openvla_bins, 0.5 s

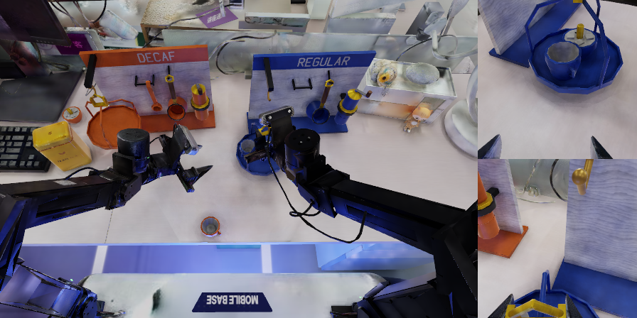R 63 -71 698, -38 -58 72, 92 -34 21, 33. L -92 -4 714, 78 -18 60, 49 77 -41, 62. Camera 716, 2 -48 -88

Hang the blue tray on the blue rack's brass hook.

133 107 101 126 155 176 54 124 129 126 129 125 124 183
